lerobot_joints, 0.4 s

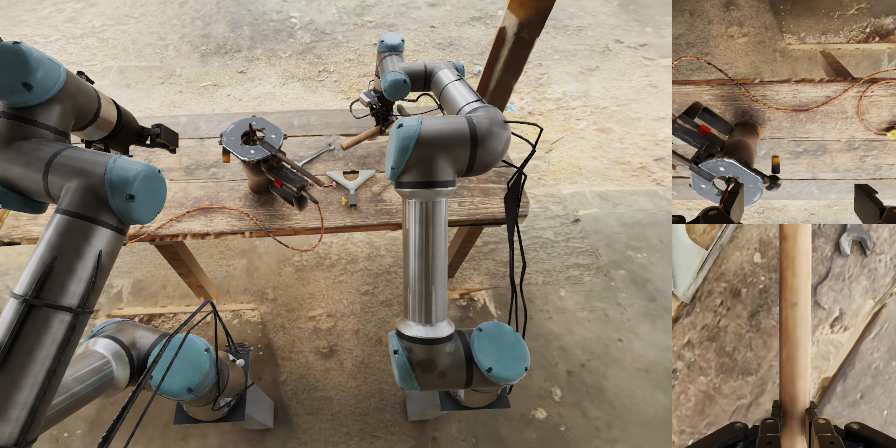R joints 90 -41 58 -107 -90 59, 794 -175 55, 0 0 -100, 86 52 0, 20. L joints 72 -127 112 -102 -83 -15, 368 363 412, 47 -2 -88, 1 100 -2, 88. Camera -170 20 947, 54 -2 -84, -4 -100 0
{"right_j1.pos": 89.9, "right_j2.pos": -40.6, "right_j3.pos": 58.3, "right_j4.pos": -107.1, "right_j5.pos": -90.1, "right_j6.pos": 58.8, "right_grip.pos": 23, "left_j1.pos": 72.2, "left_j2.pos": -127.0, "left_j3.pos": 112.1, "left_j4.pos": -102.4, "left_j5.pos": -82.8, "left_j6.pos": -15.3, "left_grip.pos": 100}

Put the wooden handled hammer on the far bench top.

{"right_j1.pos": 90.0, "right_j2.pos": -40.7, "right_j3.pos": 57.0, "right_j4.pos": -106.2, "right_j5.pos": -90.0, "right_j6.pos": 59.3, "right_grip.pos": 0, "left_j1.pos": 72.2, "left_j2.pos": -127.0, "left_j3.pos": 112.1, "left_j4.pos": -102.4, "left_j5.pos": -82.8, "left_j6.pos": -15.3, "left_grip.pos": 100}
